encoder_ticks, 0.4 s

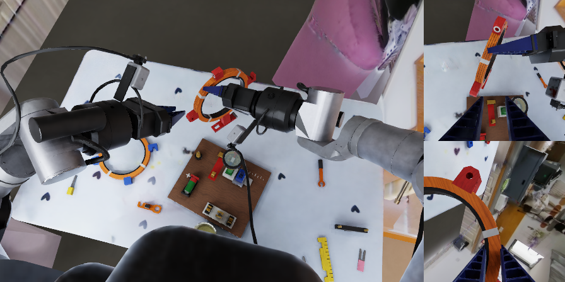R joints -105 -46 117 -82 127 26 19, 504 83 313, 23 88 -42, -33 48 81, 18. L joints -24 58 -2 -140 59 72 44, 412 132 356, 66 -48 -58, -34 -88 34, 29. Camera 140 -12 915, 36 8 -93, 23 -97 0
856,1521,3376,1120,3491,2348,2263,18,1774,2713,2022,454,2718,2864,2549,29

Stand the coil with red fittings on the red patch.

814,1531,3400,1114,3664,2393,2385,0,1761,2713,2009,449,2703,2869,2551,28
